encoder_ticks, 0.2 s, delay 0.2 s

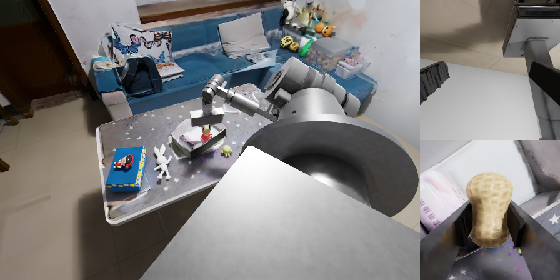R joints 111 -34 -95 -82 37 95 51, 547 -669 106, 18 -15 -97, -67 -75 -1, 32. L joints 9 77 -138 13 42 119 -16, 542 450 161, -73 0 -68, 0 -100 0, 96. Torso joints 144. Base. Head -52 48. Camera 40 -49 918, 41 -53 -75, -80 -60 -1
3312,1664,966,1119,2474,3127,2634,32,2154,2919,483,2192,2529,3404,1860,96,144,0,0,2048,1451,2595

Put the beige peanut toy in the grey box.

3459,1604,959,1331,2385,3096,2519,0,2154,2919,483,2192,2529,3404,1860,96,144,0,0,2049,1452,2595
